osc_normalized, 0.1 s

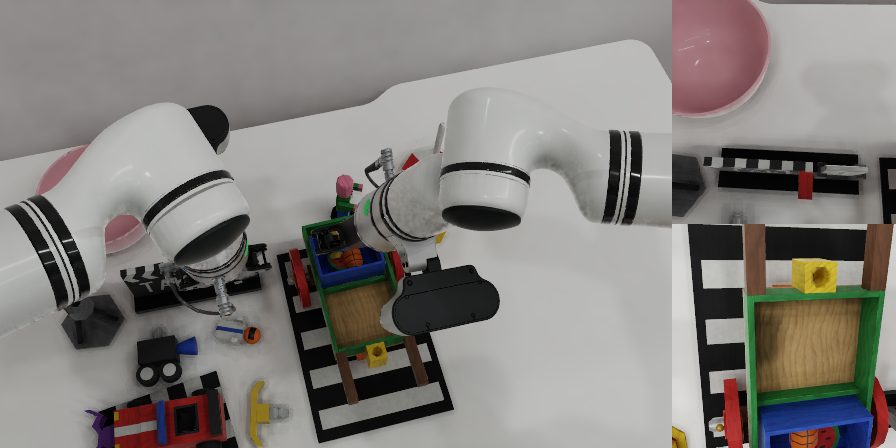R 432 -18 123, 35 21 -91, -5 98 21, 12. L 414 106 145, 26 1 -96, 1 -100 0, 11. Camera 111 68 804, 45 -11 -89, -25 -97 0

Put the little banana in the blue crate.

[-0.005, -0.005, -0.025, 0.000, 0.000, 0.003, 1.00, 0.000, 0.000, 0.000, 0.000, 0.000, 0.000, 0.62]
